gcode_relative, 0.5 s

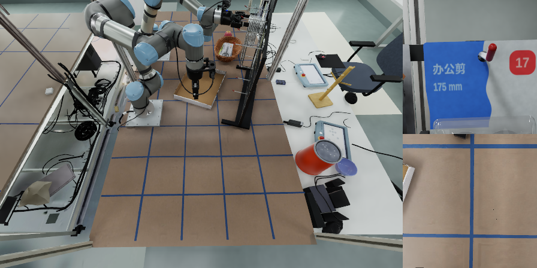R 402 -504 357, 0 0 -100, 1 -100 0, 88. L 725 -57 483, 95 -30 1, -30 -95 0, 83. Camera 433 -1113 997, -1 48 -87, 100 -1 -1

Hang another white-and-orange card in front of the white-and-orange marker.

T2 G91 G1 X-4.7 Y1.5 Z0.0 A0.0 B0.0 C0.0 S87.8
